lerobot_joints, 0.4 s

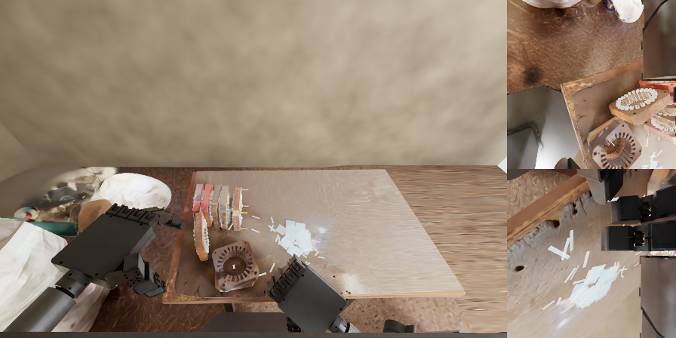R joints 117 -80 -32 38 -107 -84 -43, 263 -105 27, 56 -1 -83, -82 -12 -55, 10, tips -109 -59 135, -102 -70 131, -75 -82 131, -51 -80 42, -34 -101 43. L joints -110 -54 9 127 -112 81 -91, 251 230 228, -8 -12 -99, 91 41 -12, 131, tips -106 20 158, -179 163 137, -155 185 138, -47 84 40, -28 103 41. Torso joints 11. Base. Camera 33 -1 757, 72 0 -70, 0 -100 1
{"right_j1.pos": 117.0, "right_j2.pos": -79.5, "right_j3.pos": -32.1, "right_j4.pos": 37.7, "right_j5.pos": -107.2, "right_j6.pos": -84.1, "right_j7.pos": -42.5, "right_grip.pos": 6, "right_thumb_x.pos": -109.4, "right_thumb_y.pos": -59.4, "right_thumb_z.pos": 135.0, "right_index_x.pos": -101.5, "right_index_y.pos": -69.6, "right_index_z.pos": 131.1, "right_middle_x.pos": -74.8, "right_middle_y.pos": -82.2, "right_middle_z.pos": 130.7, "right_ring_x.pos": -51.3, "right_ring_y.pos": -79.9, "right_ring_z.pos": 42.1, "right_little_x.pos": -34.2, "right_little_y.pos": -100.9, "right_little_z.pos": 42.7, "left_j1.pos": -109.6, "left_j2.pos": -54.3, "left_j3.pos": 8.8, "left_j4.pos": 127.1, "left_j5.pos": -112.4, "left_j6.pos": 81.3, "left_j7.pos": -90.6, "left_grip.pos": 78, "left_thumb_x.pos": -105.9, "left_thumb_y.pos": 20.1, "left_thumb_z.pos": 158.0, "left_index_x.pos": -178.8, "left_index_y.pos": 163.2, "left_index_z.pos": 136.7, "left_middle_x.pos": -155.2, "left_middle_y.pos": 185.0, "left_middle_z.pos": 137.5, "left_ring_x.pos": -47.0, "left_ring_y.pos": 83.8, "left_ring_z.pos": 40.0, "left_little_x.pos": -28.5, "left_little_y.pos": 103.5, "left_little_z.pos": 40.6, "t1.pos": 10.7, "forward.pos": 0.0, "left.pos": 0.0, "turn_left.pos": 0.0}

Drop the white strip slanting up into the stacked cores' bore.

{"right_j1.pos": 119.2, "right_j2.pos": -75.5, "right_j3.pos": -29.4, "right_j4.pos": 50.1, "right_j5.pos": -106.5, "right_j6.pos": -77.7, "right_j7.pos": -48.5, "right_grip.pos": 5, "right_thumb_x.pos": -110.1, "right_thumb_y.pos": -59.9, "right_thumb_z.pos": 134.3, "right_index_x.pos": -101.5, "right_index_y.pos": -69.6, "right_index_z.pos": 131.1, "right_middle_x.pos": -74.6, "right_middle_y.pos": -82.0, "right_middle_z.pos": 130.6, "right_ring_x.pos": -51.5, "right_ring_y.pos": -80.1, "right_ring_z.pos": 41.6, "right_little_x.pos": -34.3, "right_little_y.pos": -100.9, "right_little_z.pos": 42.5, "left_j1.pos": -109.6, "left_j2.pos": -54.3, "left_j3.pos": 8.8, "left_j4.pos": 127.1, "left_j5.pos": -112.4, "left_j6.pos": 81.3, "left_j7.pos": -90.6, "left_grip.pos": 77, "left_thumb_x.pos": -105.8, "left_thumb_y.pos": 19.9, "left_thumb_z.pos": 158.1, "left_index_x.pos": -179.0, "left_index_y.pos": 163.4, "left_index_z.pos": 136.7, "left_middle_x.pos": -155.5, "left_middle_y.pos": 185.2, "left_middle_z.pos": 137.4, "left_ring_x.pos": -47.3, "left_ring_y.pos": 84.1, "left_ring_z.pos": 39.1, "left_little_x.pos": -28.7, "left_little_y.pos": 103.6, "left_little_z.pos": 40.0, "t1.pos": 10.7, "forward.pos": 0.0, "left.pos": 0.0, "turn_left.pos": 0.0}
